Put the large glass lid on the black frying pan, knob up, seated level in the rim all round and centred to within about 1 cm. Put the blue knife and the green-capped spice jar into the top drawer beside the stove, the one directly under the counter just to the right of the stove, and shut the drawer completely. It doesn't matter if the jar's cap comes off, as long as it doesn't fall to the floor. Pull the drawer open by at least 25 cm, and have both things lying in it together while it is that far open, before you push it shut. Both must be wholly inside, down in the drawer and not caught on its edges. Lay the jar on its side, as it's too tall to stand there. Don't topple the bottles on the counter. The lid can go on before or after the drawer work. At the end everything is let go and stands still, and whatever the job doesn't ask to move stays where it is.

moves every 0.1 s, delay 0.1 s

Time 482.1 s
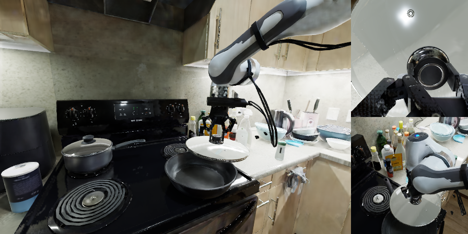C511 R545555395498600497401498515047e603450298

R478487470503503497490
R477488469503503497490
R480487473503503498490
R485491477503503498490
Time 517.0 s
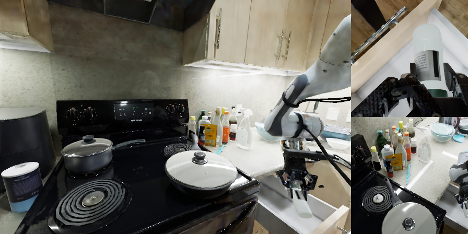C511 R624608371490588453404504529040e612464320

R489538497483500509490
R490528499487500508490
R491530501491500506490
R491528502495500505490
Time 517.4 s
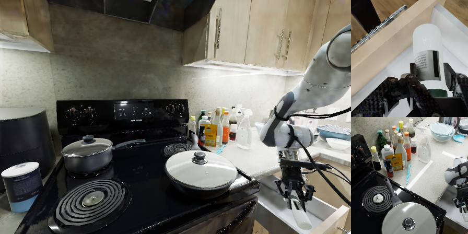C511 R624618369487582444404503528040e611474329

R489525502496501505490
R490522502497501505490
R491519503498501505490
R492515504499501504490
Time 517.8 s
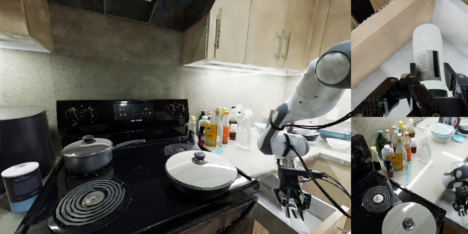C511 R623628368486579441404503527040e611483334

R492512505500501504490
R492506505500501504490
R492505505501501504490
R492505505501501503490
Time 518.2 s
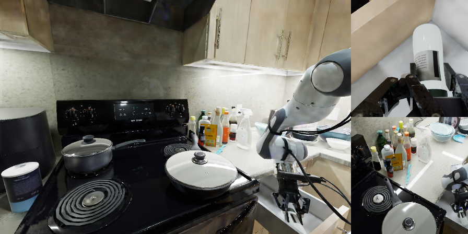C511 R623632368486579440404503527040e612486335

R493506504501501503490
R493507504501501503490
R493509504501501503490
R493508503501501503490
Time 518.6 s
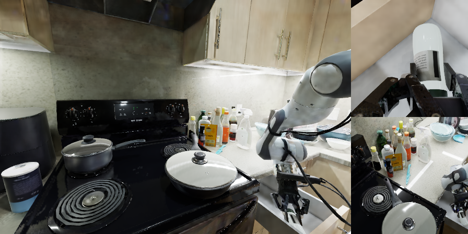C511 R623633369486579440404503527040e612487336

R493507503500501503490
R493505502500501503490
R493504502501501503490
R493503502501501503490
